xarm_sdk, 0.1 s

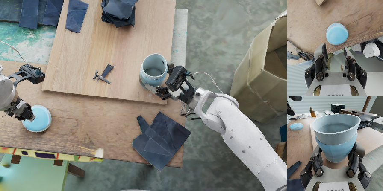R 540 31 65, 47 88 -5, 88 -47 1, 87. L 363 401 83, 0 0 -100, -43 -90 0, 52. Camera 154 23 930, 34 3 -94, 10 -99 0
right.set_servo_cartesian([539.9, 31.0, 64.7, 170.4, -87.0, 71.6])
right.set_gripper_position(584)
left.set_servo_cartesian([363.3, 401.0, 82.7, 179.8, -0.1, -25.4])
left.set_gripper_position(347)

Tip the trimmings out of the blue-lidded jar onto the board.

right.set_servo_cartesian([540.2, 29.9, 56.3, 187.0, -87.0, 54.7])
right.set_gripper_position(443)
left.set_servo_cartesian([363.4, 401.0, 82.7, 179.8, -0.1, -25.4])
left.set_gripper_position(340)
